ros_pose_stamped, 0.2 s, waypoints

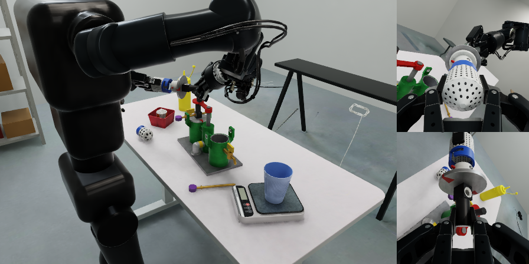R 348 -36 300, -1 83 -56, 63 44 64, 23. L 272 74 295, 57 -82 0, -65 -45 61, 52. Camera -171 -833 652, 48 73 -48, 84 -55 0
right_pose: {position: {x: 0.3482, y: -0.0358, z: 0.2999}, orientation: {x: -0.290, y: -0.833, z: -0.442, w: 0.163}}
right_gripper: {position: 0.0235}
left_pose: {position: {x: 0.2724, y: 0.0743, z: 0.2955}, orientation: {x: 0.697, y: -0.108, z: 0.490, w: 0.512}}
left_gripper: {position: 0.0516}

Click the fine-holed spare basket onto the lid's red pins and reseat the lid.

right_pose: {position: {x: 0.3484, y: -0.0360, z: 0.2997}, orientation: {x: -0.290, y: -0.833, z: -0.442, w: 0.163}}
right_gripper: {position: 0.0000}
left_pose: {position: {x: 0.2824, y: 0.0614, z: 0.2967}, orientation: {x: 0.694, y: -0.117, z: 0.499, w: 0.506}}
left_gripper: {position: 0.0104}
